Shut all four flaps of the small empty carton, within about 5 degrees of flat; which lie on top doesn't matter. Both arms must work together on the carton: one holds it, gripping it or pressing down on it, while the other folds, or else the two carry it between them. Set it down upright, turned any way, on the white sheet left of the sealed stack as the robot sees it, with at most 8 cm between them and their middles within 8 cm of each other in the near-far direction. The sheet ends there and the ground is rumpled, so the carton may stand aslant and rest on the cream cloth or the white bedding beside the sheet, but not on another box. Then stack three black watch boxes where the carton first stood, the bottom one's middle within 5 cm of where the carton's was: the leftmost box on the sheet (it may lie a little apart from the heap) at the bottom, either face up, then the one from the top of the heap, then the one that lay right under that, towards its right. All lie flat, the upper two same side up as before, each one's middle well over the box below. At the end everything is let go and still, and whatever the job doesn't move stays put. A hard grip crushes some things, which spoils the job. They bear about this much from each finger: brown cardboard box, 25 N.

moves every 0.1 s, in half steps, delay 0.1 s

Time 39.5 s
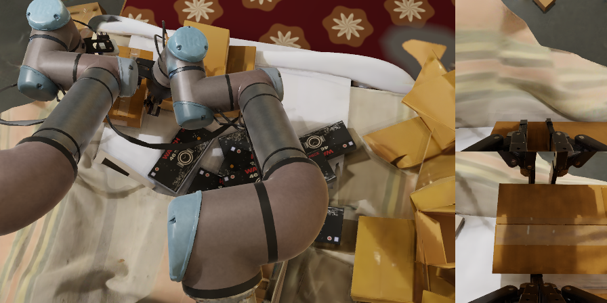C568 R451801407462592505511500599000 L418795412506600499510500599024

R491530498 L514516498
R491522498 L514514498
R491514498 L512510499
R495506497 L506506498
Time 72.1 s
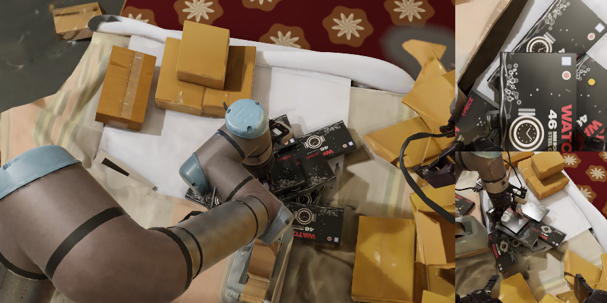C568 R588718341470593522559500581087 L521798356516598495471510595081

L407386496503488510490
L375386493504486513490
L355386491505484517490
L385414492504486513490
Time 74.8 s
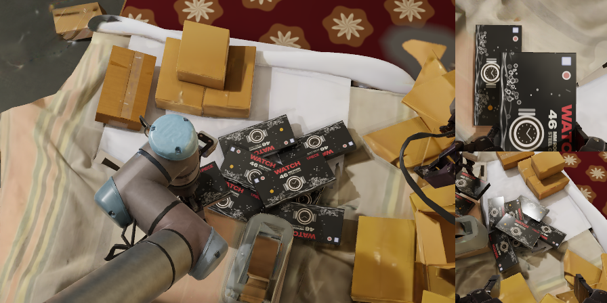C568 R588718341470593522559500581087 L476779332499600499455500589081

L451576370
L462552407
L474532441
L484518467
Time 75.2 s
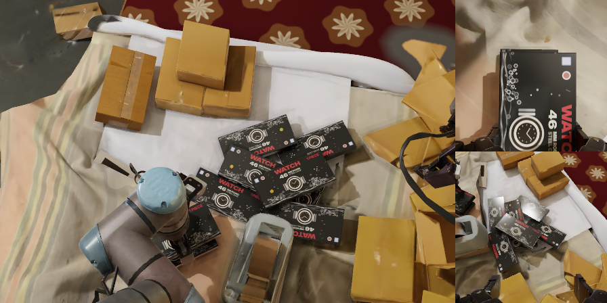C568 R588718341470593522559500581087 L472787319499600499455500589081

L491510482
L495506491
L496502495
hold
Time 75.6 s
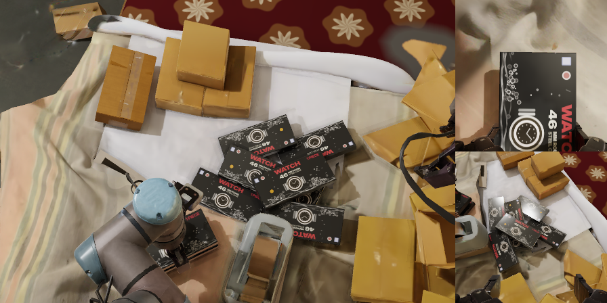C568 R588718341470593522559500581087 L470789316499600499455500589081

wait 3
L501506504
L503512503
L501518504
L501520502
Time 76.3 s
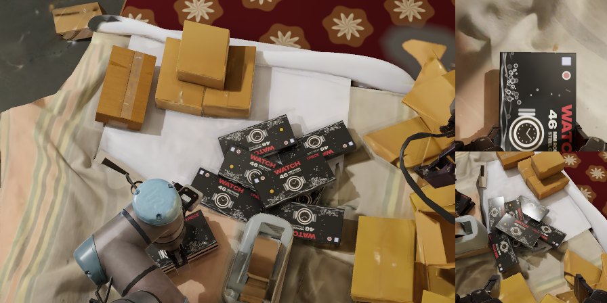C568 R588718341470593522559500581087 L470790316499600499455500589081

L500520500
L499518498
L499512498501500502514
L500508500501500502506
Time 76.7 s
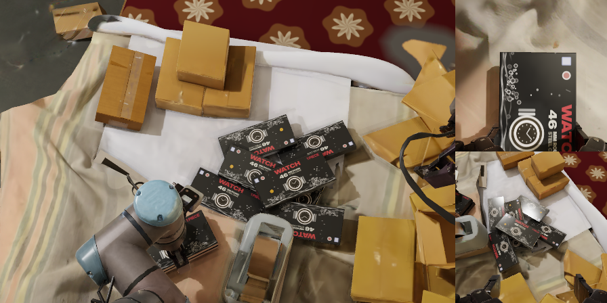C568 R588718341470593522559500581087 L470791316499600499455500589081

L500506500501500502506
L500504500500500500506
L500502500500500500505
hold
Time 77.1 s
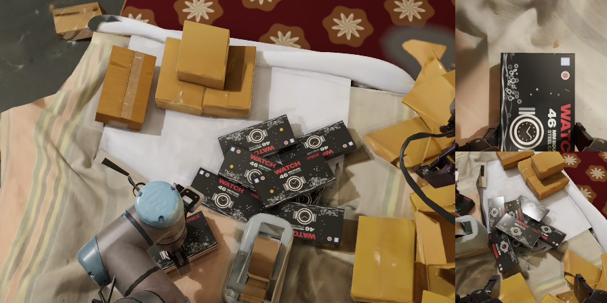C568 R588718341470593522559500581087 L470792316498600499455500589087

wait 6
L500492500
L500484500
L501460502
L502438506
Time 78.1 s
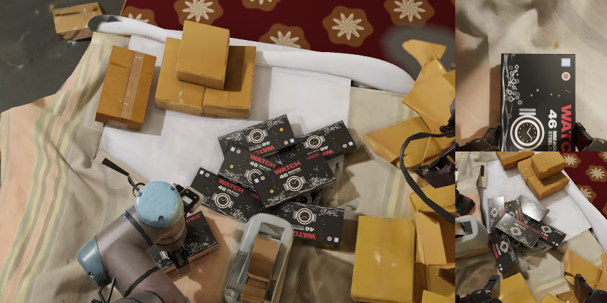C568 R588718341470593522559500581087 L470791315498600499455500589087

L512420534498506494500
L521410563499510490500
L529406592497514484500
L535404613498516480500
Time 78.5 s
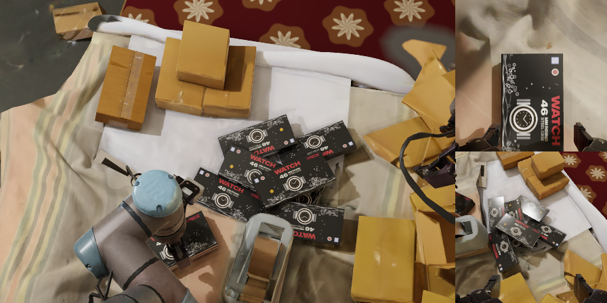C568 R588718341470593522559500581087 L471783319500600499456501590087

L539404626498518478500
L541406632498518478500
L542406636498518478500
L543406638498518478500
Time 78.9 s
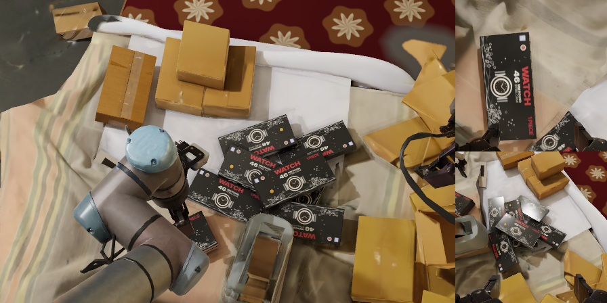C568 R588718341470593522559500581087 L477771335510599497464506593087

L531428605499514482500
L522450573499510488500
L511470543500506494500
L506484521
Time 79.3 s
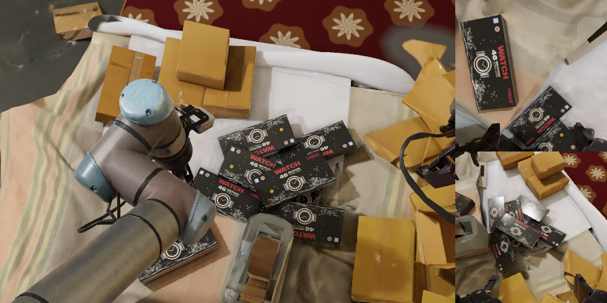C568 R588718341470593522559500581087 L480763347516599495470510595087

L503492512
L502496506
hold
hold
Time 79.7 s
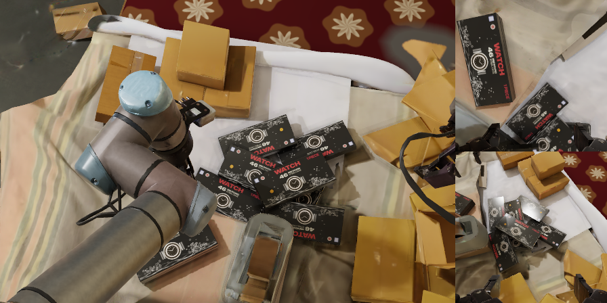C568 R588718341470593522559500581087 L481762348517598495471509595087

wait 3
L514508504
L556524521499498502500
L616550541496494507500
L684580558495490512500
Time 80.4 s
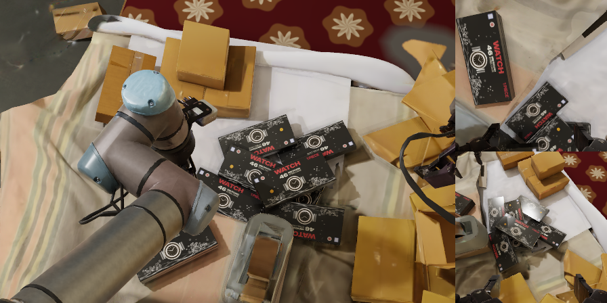C568 R588718341470593522559500581087 L483763349516599495470510595087

L743616560497488518500
L703600546498490513500
L725622534500490515500
L728634516500490515500
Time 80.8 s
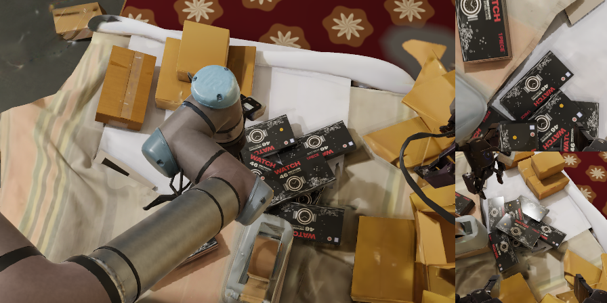C568 R588718341470593522559500581087 L510775357510599494465509593087

L679608507501492512500
L672610497501492512500
L633588492500494508500
L594564493502496506500
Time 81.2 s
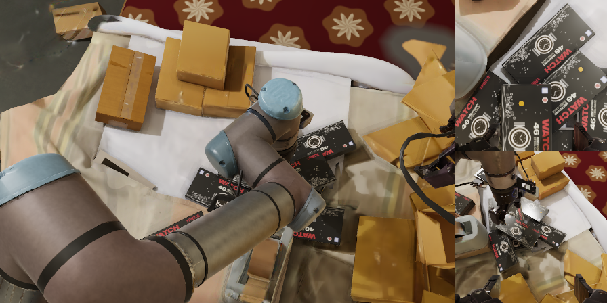C568 R588718341470593522559500581087 L532789358505600495462507592087

L558540493
L532522497
L516512497
L508506500
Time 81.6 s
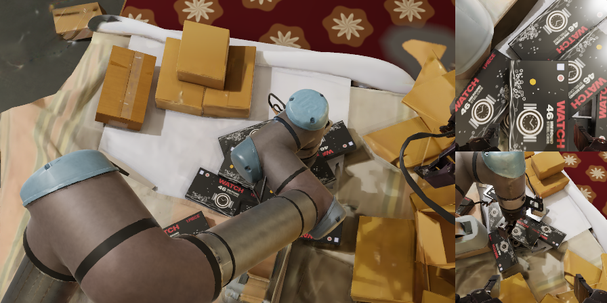C568 R588718341470593522559500581087 L539794357504600495461506592087

L504502499
L502502499
hold
hold
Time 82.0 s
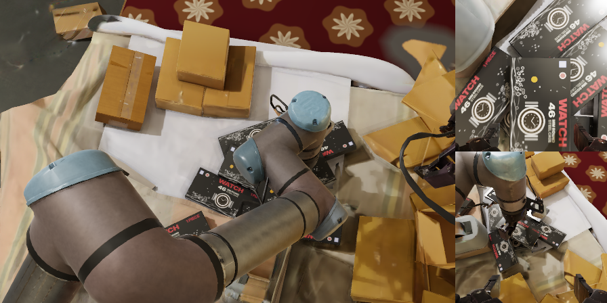C568 R588718341470593522559500581087 L540794357504600496461506592087

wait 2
L497508503
L493518506
L493522506
L493526506
L496530501
L498532501
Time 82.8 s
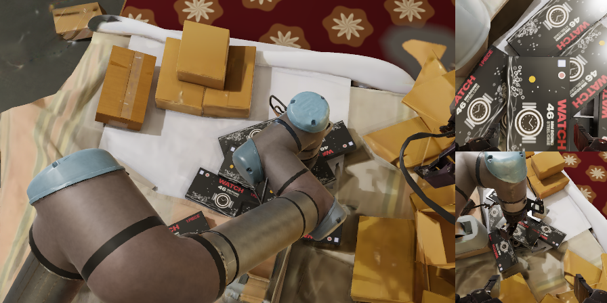C568 R588718341470593522559500581087 L539797357504600496461506592087

L498534499
L499536498
L499532498
L499528498
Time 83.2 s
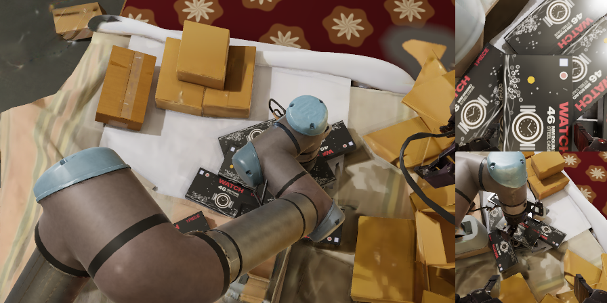C568 R588718341470593522559500581087 L539801357504600496461506592087

L499522498
L499516498
L499510498500498500460
L499506498500498500460
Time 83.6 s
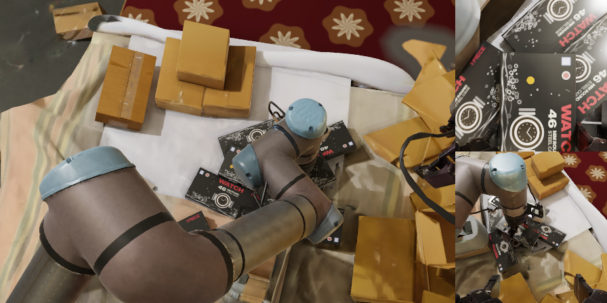C568 R588718341470593522559500581087 L539803357504600496461506592087

L499504498500498500460
hold
L498500499500500500460
L498500499500500500460
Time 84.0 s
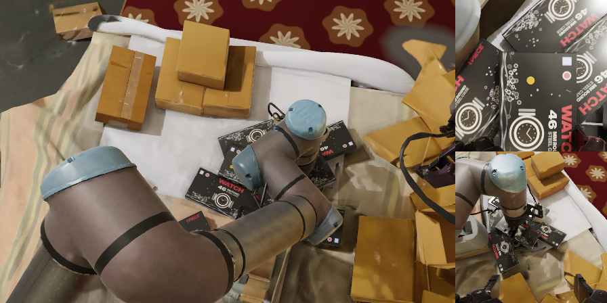C568 R588718341470593522559500581087 L539803357504600496460506591081

L498500499500500500460
hold
hold
hold
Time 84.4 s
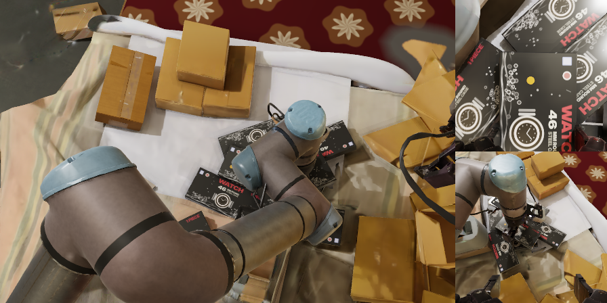C568 R588718341470593522559500581087 L539803357504600496460505591081

hold
L498492499
L498484499
L496448499
L492412500
L460388499
L426376497502498499490
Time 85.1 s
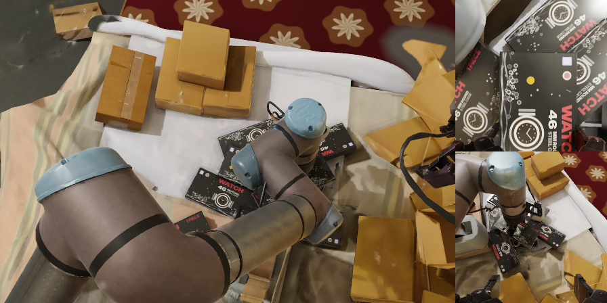C568 R588718341470593522559500581087 L538798357504600495460506591081

L390376495
L364382490502496501490
L389410493
L381412491503498503490
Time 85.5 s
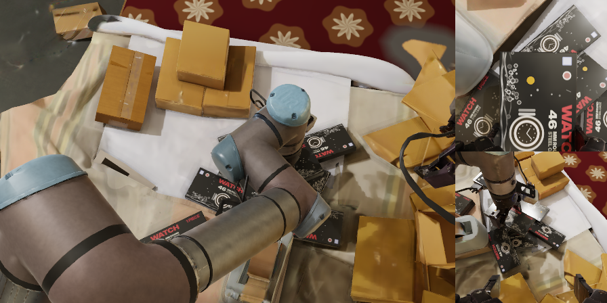C568 R588718341470593522559500581087 L525784356503600496459505591081

L374412491503498503490
L359404489503496503490
L347396489503496503490
L381418491
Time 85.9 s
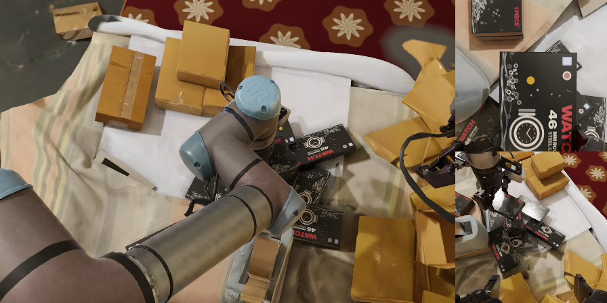C568 R588718341470593522559500581087 L512775355502600497458504590081

L376416491
L372414490503496503490
L357404488505496503490
L346396487505496503490
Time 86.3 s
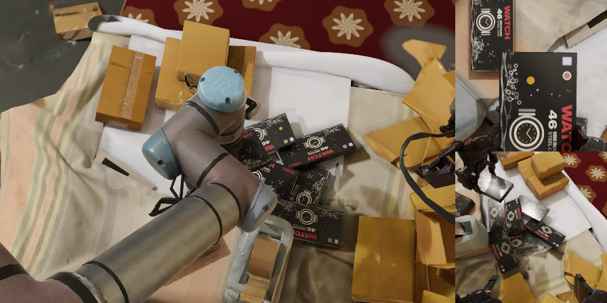C568 R588718341470593522559500581087 L494764353501600498456502590081

L380418490
L417442493
L451466496
L475480499
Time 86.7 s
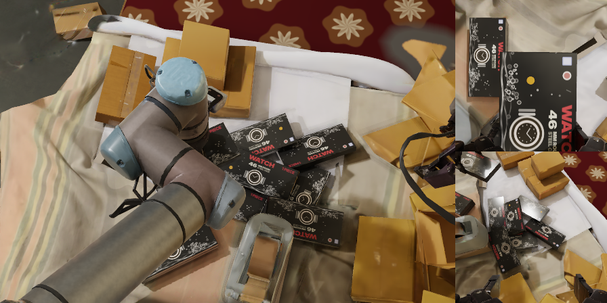C568 R588718341470593522559500581087 L481755352500600499455501589081

L490490501
hold
L507502502
L509504502
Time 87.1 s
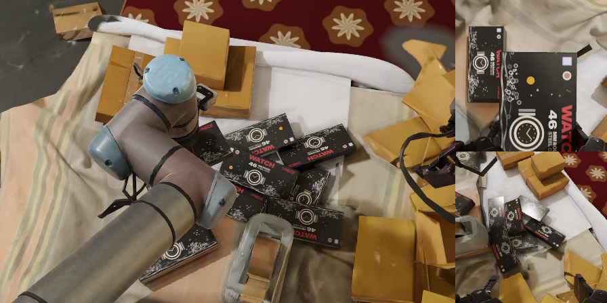C568 R588718341470593522559500581087 L478753352500600500455500589081

L509506502
L509506502
L509504502
L504502501
hold
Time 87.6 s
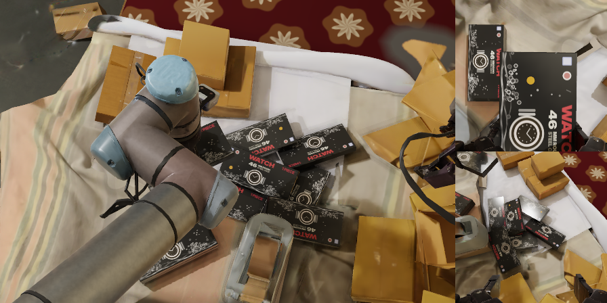C568 R588718341470593522559500581087 L479753352500600500455500589081

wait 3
L497508490
L498534465
L496570428
L489606386
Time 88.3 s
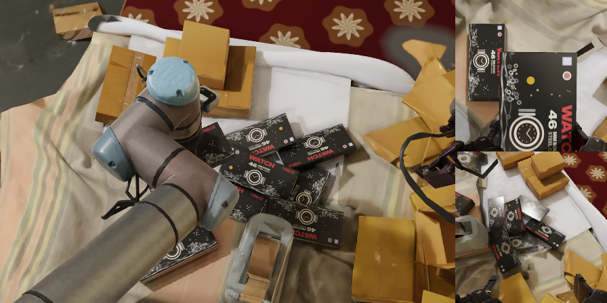C568 R588718341470593522559500581087 L479755351500600500455500589081

L477634350
L464648327
L449646321
L442628333501500498490
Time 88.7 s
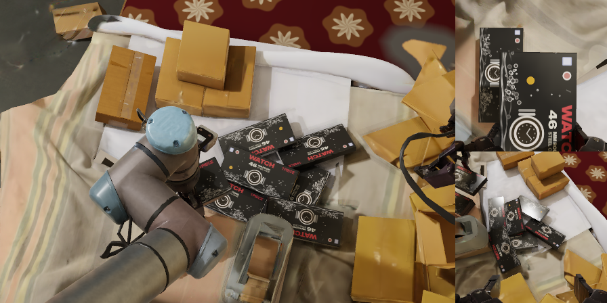C568 R588718341470593522559500581087 L477772332500600500455500589081

L448598367
L461564409
L476536447
L487518470
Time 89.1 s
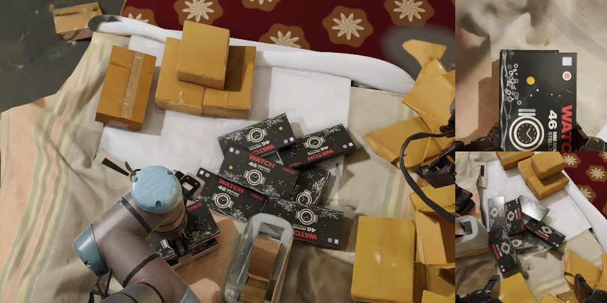C568 R588718341470593522559500581087 L471783317501600500455500589081

L494508485
L496504493
L499502496
hold
